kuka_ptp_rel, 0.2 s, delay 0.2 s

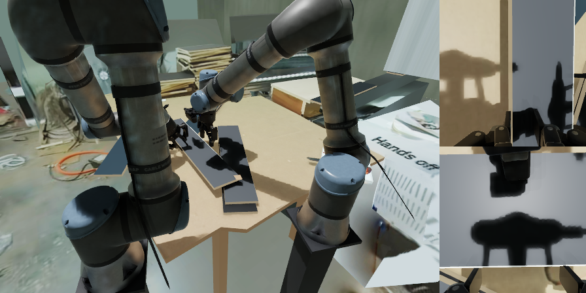R joints -49 -112 -108 -48 93 -67, 506 -28 37, -2 6 -100, 95 30 0, 88. L joints -86 -99 -135 -22 63 -19, 468 82 58, 24 -44 -86, 26 -83 50, 29. Camera -401 111 584, 83 -18 -53, -22 -98 0

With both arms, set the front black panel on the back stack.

R: PTP_REL {A1 0.01, A2 -0.66, A3 -0.42, A4 1.04, A5 -0.01, A6 0.03}
L: PTP_REL {A1 -0.02, A2 -1.13, A3 -0.40, A4 1.50, A5 0.00, A6 -0.01}
L: GRIP(28.2)
